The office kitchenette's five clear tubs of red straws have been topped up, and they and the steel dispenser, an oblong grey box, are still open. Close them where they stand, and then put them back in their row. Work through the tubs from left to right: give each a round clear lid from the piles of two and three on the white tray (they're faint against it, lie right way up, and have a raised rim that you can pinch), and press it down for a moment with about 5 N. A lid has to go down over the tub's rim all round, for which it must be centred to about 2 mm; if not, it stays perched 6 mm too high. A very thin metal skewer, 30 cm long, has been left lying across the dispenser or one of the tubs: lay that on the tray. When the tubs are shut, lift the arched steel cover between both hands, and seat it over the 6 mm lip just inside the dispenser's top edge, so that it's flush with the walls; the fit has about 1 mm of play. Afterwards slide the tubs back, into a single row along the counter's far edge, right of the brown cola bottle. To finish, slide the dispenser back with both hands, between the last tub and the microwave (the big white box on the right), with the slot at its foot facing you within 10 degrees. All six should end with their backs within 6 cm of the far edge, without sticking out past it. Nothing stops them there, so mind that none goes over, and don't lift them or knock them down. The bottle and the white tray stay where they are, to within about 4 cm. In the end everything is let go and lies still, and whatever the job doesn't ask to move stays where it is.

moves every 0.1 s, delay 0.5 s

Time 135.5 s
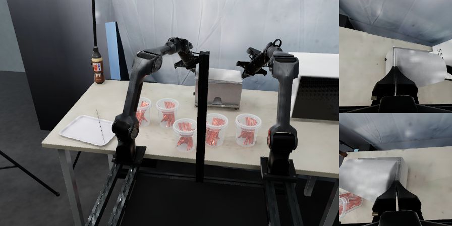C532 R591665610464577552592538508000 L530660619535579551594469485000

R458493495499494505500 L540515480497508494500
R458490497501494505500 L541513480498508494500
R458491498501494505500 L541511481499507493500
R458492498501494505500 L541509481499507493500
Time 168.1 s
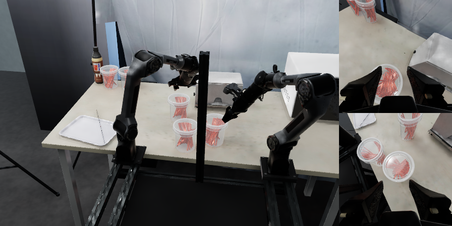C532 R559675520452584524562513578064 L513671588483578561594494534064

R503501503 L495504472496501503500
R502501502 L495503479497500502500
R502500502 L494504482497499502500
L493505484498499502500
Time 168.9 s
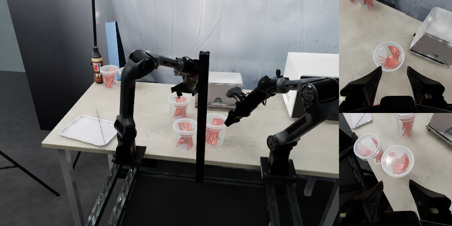C532 R561676519453584527565512575064 L516672571487583555596496529064

L493504487499499502500
L493504489
L492503492
L493501494
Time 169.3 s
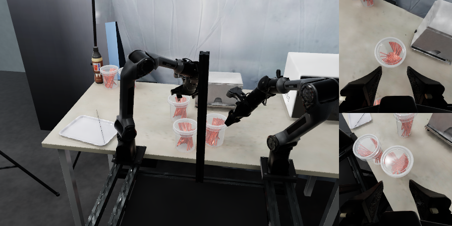C532 R561676519453584527565512575064 L516674567487584553596498528064

L494500495
L494500496
L494500496
L493500496
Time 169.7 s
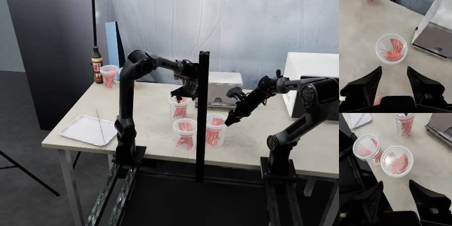C532 R561676519453584527565512575064 L516675565487584553596498527064

L494501497
L495501498
L498500499
hold
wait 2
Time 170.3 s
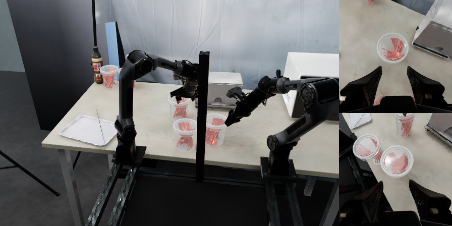C532 R561676519453584527565512575064 L515675564486584553596499528064

hold
L500515502
L500530503
L501540504
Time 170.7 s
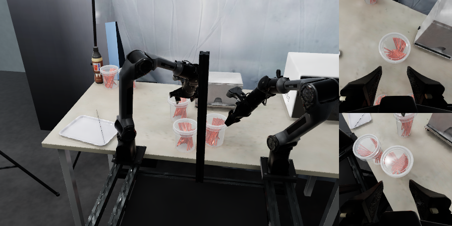C532 R561676519453584527565512575064 L514675564485584552596500529064

L503546507
L503547509
L502541509
L498532516
L496526522
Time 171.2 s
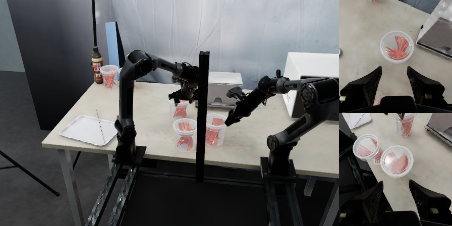C532 R561676519453584527565512575064 L513681564483584552595501530064

R499515501 L494517524500499500500
R498530501 L494511522
R497538502 L496506519499498500500
R495542504 L496503523500497499500
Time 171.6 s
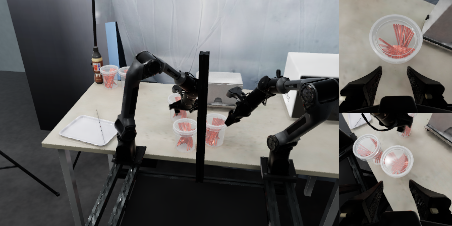C532 R561676519453584527565512575064 L513694566484584552596500529064

R493543505 L495503527501495499500
R493539505 L494504525501494500500
R490530508 L491504531502492502500
R487522511 L487504537504491505500
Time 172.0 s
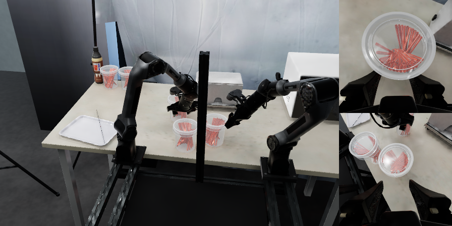C532 R562682519453583529566511575064 L510697572482584552595500532064

R487516510 L485504536505491506500
R486509511 L482505537506493511500
R485503513 L479505539506495516500
R487501511 L483504532505497514500
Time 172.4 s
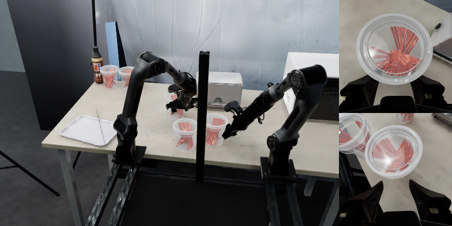C532 R560695521453584529566511574064 L508697580480583552592499539064

R486501512 L481503533503499512500
R484501514499501501500 L479502536502500511500
R484501515 L479502537501501510500
R481501520 L478502538501501507500
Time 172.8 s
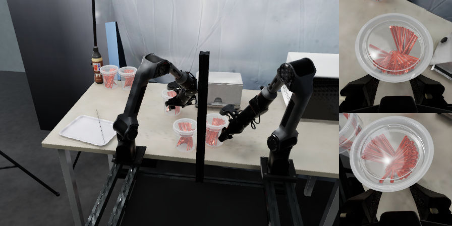C532 R556699524454584529566511575064 L504699591468578554589505546064

R478501525 L478502539502501503500
R477501526499501501500 L479501538
R476501528 L481502540504502496500
R474502529 L482502542506502492500
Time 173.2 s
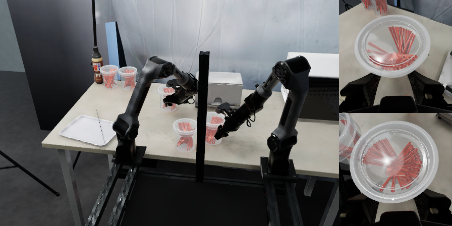C532 R552699529454584529566510575064 L498699602458572556587513548064

R475502528 L484503541507503490500
R474502529 L484503542506502491500
R473502530 L484503542504502493500
R474502529 L485502540503502495500
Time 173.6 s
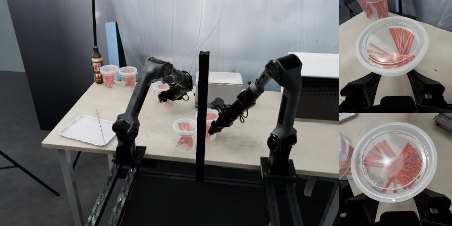C532 R546699538453583530567511573064 L491699613457570557586513549064

R473502527499501500500 L483502540502502498500
R471503526499504500500 L482502541
R472503524498505500500 L483503538
R472502527499502500500 L483503538
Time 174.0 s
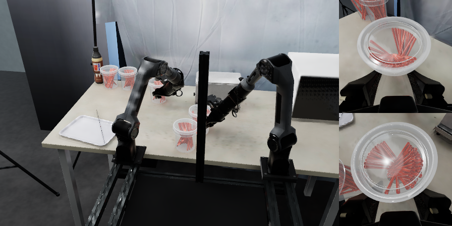C532 R538699549453583530567511573064 L485699625464570562587501550064

R474502527 L483503537
R477502525499497500500 L485503534
R479503519499495499500 L487503528
R483504514498494499500 L489504523
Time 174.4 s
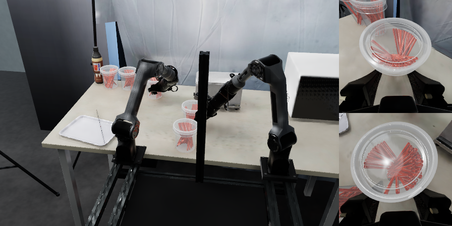C532 R530699558454583531570512571064 L478699637465569563587499550064

R486504511499494499500 L491503519
R489504509499495499500 L491503515
R493504506499497500500 L493503510
R495503505 L493503509
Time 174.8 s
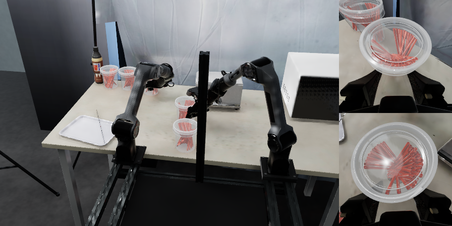C532 R522699568454583531569512571064 L473699648465569563587499549064

R495503505499498500500 L494503509
R493503506 L493503510
R493503507499498499500 L493503510
R493503506499498499500 L492503510
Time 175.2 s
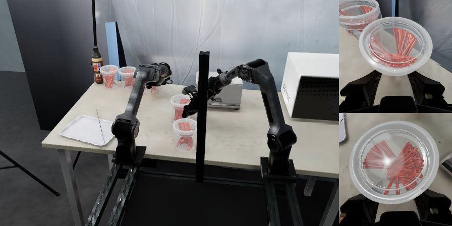C532 R519699571453583529565511575064 L472699653466569564588498548065

R495503503 L493503507
R497503501 L495503504
R498503500 L496503503
R498503499 L497503502
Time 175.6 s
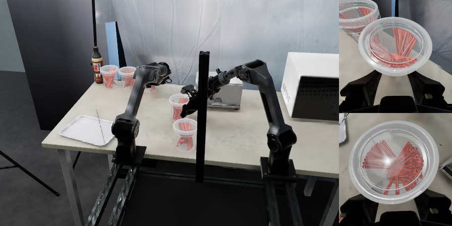C532 R517699573452583528564511576064 L471699655466569564588498548065

R498503499 L497503502
R499503499 L497503502
R499503499 L497503502
R499502499 L498502502
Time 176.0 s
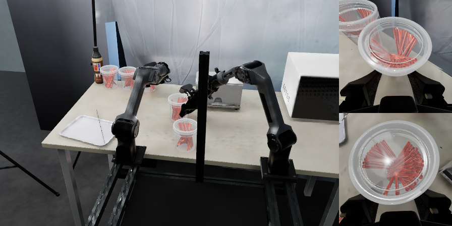C532 R516699574452583528564511576064 L470699656466570563588498548065

hold
hold
hold
hold
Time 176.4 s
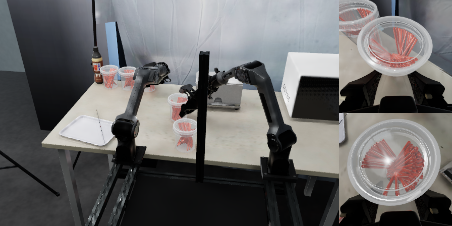C532 R516700574452584527564512576064 L469700657466570563588499548065

R510499501500502499500 L510491493500501500500
R521499502501505499500 L519482487500502499500
R531501504502508498500 L526475481
R536499507505510498500 L532469478500502498500
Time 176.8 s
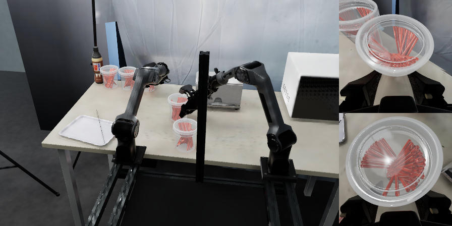C532 R516700574452584527564512576064 L469700657466570563588499548065

R536498511506511497500 L533469476500502498500
R535498512507512497500 L531472474499502498500
R535499513507512497500 L529474472499502498500
R536500512507513497500 L528476470498501498500
R536500513507512497500 L528476469498501497500
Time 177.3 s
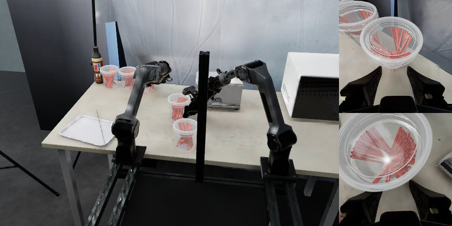C532 R524702574456585529568510572064 L474694653467570563589499546065

R536500513508512498500 L528477468498501497500
R536499512509512498500 L527479467498502498500
R537499512509512498500 L526480466499502498500
R536498512509512499500 L525481464498502498500
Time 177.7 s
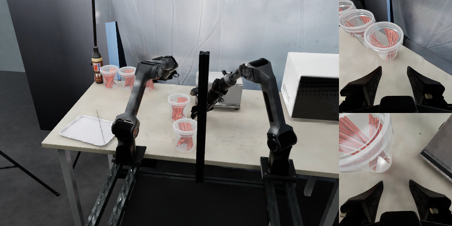C532 R534703577464585538577504564064 L484686645470571563590499544065

R536498512509512500500 L524482463498502498500
R537497511510512500500 L523483462498502498500
R537496511511512501500 L522484461498502498500
R536495510512511501500 L521486460498502498500
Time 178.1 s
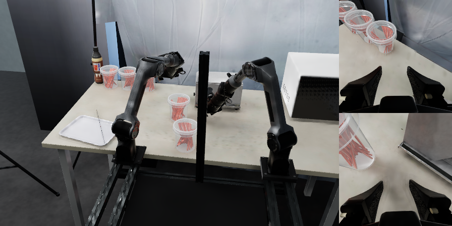C532 R545705579472583548584497554064 L492679636473573562591498542065

R536494510513511502500 L520486459498502498500
R535492509514511502500 L518488458497502498500
R536491509514511503500 L517489458497502498500
R535489508515511505500 L515491457497502498500
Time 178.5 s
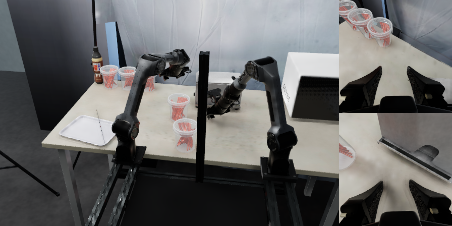C532 R557707582481580557590491542064 L500674624476575562592497539065

R534488506516510506500 L514492456497502499500
R530487504517509509500 L513493455497502499500
R526486503517507510500 L511494455497503499500
R522486504515505512500 L509496454497503499500
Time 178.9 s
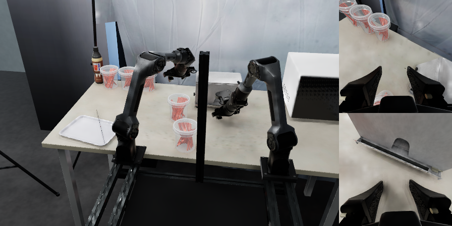C532 R568707584488572568595488530064 L506670612479577560593497536065

R520486505514504513500 L508498454497503499500
R513490504510502509500 L506500454497502499500
R506494501506501505500 L505501454497502499500
R501497499502500502500 L503504454497502500500
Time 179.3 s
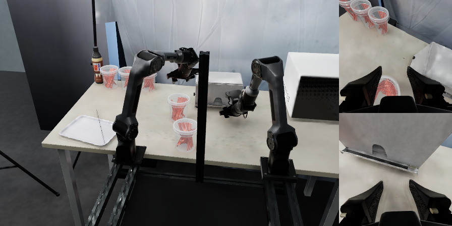C532 R579703586491559580598492517064 L511667599482579558594497533065

R501499498 L501506455497502500500
R501500497 L499505468
R502500498 L498506473498501500500
R501499498 L497508475
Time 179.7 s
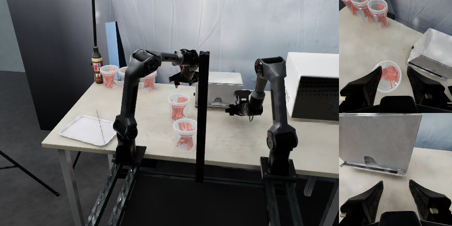C532 R583700588488548587599501513064 L514666585485581556596497529065

L496509475498501500500
L498507481
L498507486
L499508489
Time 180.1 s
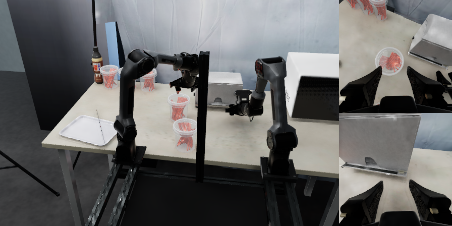C532 R583700588488548587599501513064 L515668573487583555596498526065

L499509490500501500500
L500509491
L500508492
L500507493
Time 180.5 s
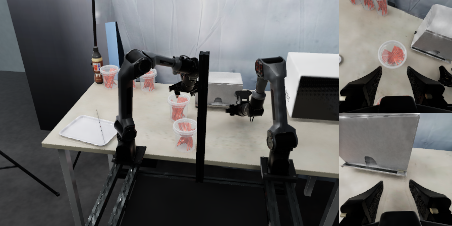C532 R583700587488548587599501513064 L514670568486584553597500525065

L500506494501502499500
L500505495
L501502497
hold
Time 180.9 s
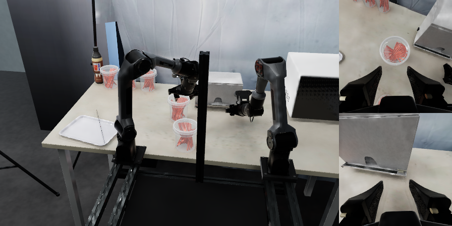C532 R583700587488548587599501513064 L513674565485584552597501526065

hold
hold
L501514501
L501529502
